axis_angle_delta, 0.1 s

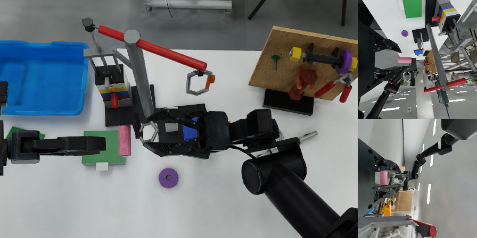R 372 76 364, -11 94 31, 99 7 14, 40. L 355 182 320, 14 -91 -39, -10 -41 91, 50. Camera 171 15 1012, 33 0 -94, 1 -100 0

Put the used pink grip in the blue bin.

right position: 0.0 -0.1 -0.1; rotation: -0.21 0.70 -0.68 0.1; gripper: 2.7
left position: 0.2 -0.8 -0.3; rotation: -0.11 0.03 -0.99 0.4; gripper: 4.5
